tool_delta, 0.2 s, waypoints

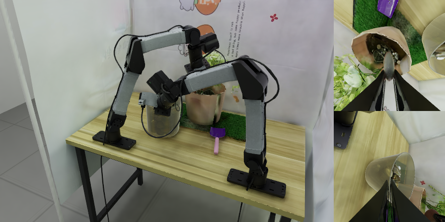R -35 522 1001, -27 65 71, 12 -71 69, 7. L 151 446 1141, 20 92 34, -94 28 -22, 20. Camera 676, 0 47 88, 100 0 0

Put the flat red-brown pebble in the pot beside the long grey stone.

R500500500500500500495 L499501503497512525495
